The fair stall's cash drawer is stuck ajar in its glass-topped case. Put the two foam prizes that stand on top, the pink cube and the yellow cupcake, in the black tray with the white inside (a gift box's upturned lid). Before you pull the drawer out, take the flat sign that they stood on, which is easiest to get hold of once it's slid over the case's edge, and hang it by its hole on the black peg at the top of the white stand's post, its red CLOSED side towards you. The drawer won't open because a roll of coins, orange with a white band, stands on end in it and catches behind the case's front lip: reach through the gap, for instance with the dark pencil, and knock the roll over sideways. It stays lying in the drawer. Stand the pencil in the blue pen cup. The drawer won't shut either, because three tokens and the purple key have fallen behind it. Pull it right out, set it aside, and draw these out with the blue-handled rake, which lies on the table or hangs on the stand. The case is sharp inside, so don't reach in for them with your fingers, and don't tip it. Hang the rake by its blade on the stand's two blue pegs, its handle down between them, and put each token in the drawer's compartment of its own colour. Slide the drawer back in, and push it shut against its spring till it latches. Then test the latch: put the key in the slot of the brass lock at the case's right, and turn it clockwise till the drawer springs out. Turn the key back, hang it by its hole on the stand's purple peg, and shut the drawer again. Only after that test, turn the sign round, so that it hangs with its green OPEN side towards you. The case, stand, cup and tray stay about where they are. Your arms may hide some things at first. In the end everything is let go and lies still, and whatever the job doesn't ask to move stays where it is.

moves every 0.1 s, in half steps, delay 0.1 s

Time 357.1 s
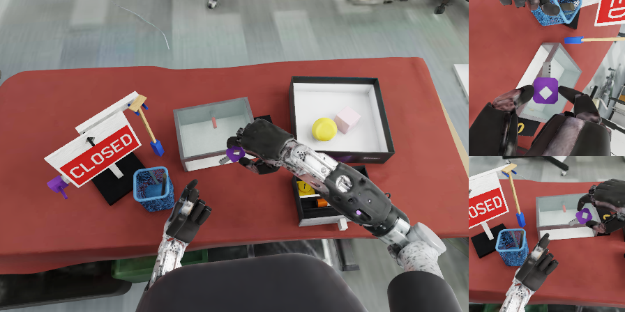C562 R500648328446576536441435548032e582645276 L480651311533426558495560580024e451666214

L562524560487506518500e514494565
L526506526497502508500e508496529
L505500507
hold
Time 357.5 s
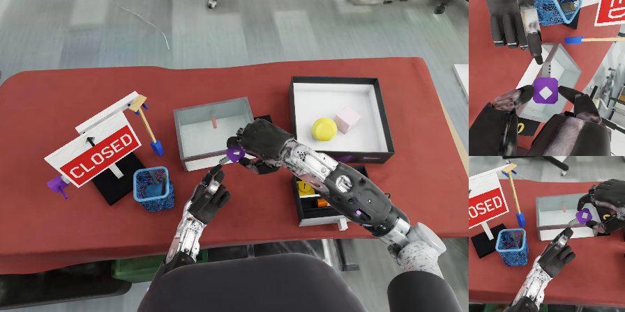C562 R500648328446576536441435548032e582645276 L490656321543434562491565575024e454666226

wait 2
L504490511e502498510
L516472525e510496526
L520466527498502498500e512494528
L512480516e507496517
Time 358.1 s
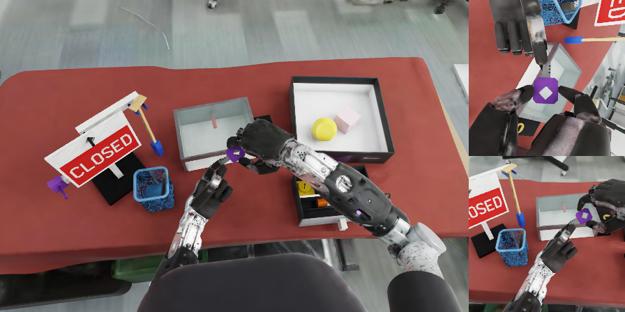C562 R500648328446576536441435548032e582645276 L492653324543434562491565575024e455665228

L501496504
hold
hold
hold
L500500500500500500474
